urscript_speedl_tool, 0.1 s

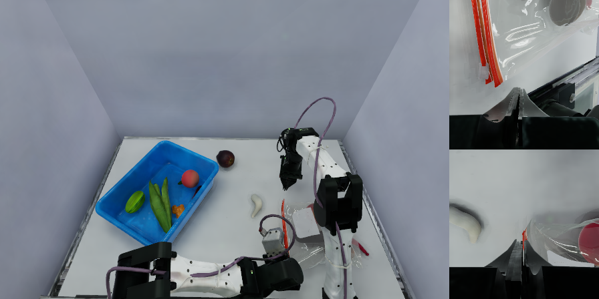R 229 774 491, 1 100 4, 97 0 -25, 0. L 205 787 187, 62 63 47, 75 -65 -12, 3. Camera 864, -1 75 66, 100 1 0

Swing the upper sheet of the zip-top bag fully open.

speedl(in_tool([-0.013, 0.006, 0.102, 0.00, 0.00, 0.00]), a=5) # right
rq_move(255) # right
speedl(in_tool([-0.026, -0.037, 0.048, -0.18, 0.04, -0.15]), a=5) # left
rq_move(246) # left
